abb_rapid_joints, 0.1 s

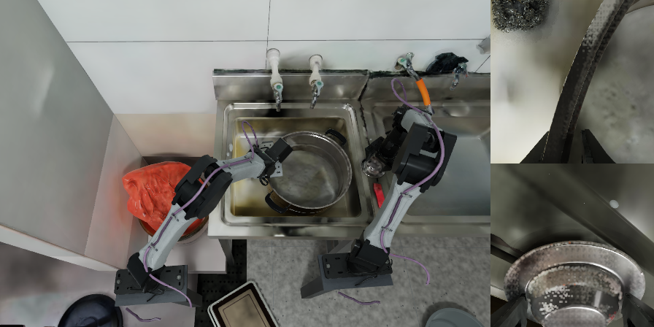R joints -27 128 91 -64 -4 28, 336 -465 171, -13 15 -98, -82 -57 2, 58. L joints -51 143 102 -28 -13 -48, 372 -86 118, 39 -13 -91, -3 -99 13, 15. Camera -127 23 1137, 46 -2 -89, -7 -100 -1
T_ROB_R: MoveAbsJ [-26.6,127.8,91.3,-64.0,-4.3,28.4], vmax, fine, tool0;
T_ROB_R: g_MoveTo 58.1;
T_ROB_L: MoveAbsJ [-50.5,143.2,102.3,-28.0,-12.6,-48.1], vmax, fine, tool0;
T_ROB_L: g_MoveTo 14.6;

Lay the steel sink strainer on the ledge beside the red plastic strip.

T_ROB_R: g_MoveTo 17.2;
T_ROB_L: MoveAbsJ [-50.6,143.5,102.0,-28.5,-12.1,-47.2], vmax, fine, tool0;
T_ROB_L: g_MoveTo 0.0;
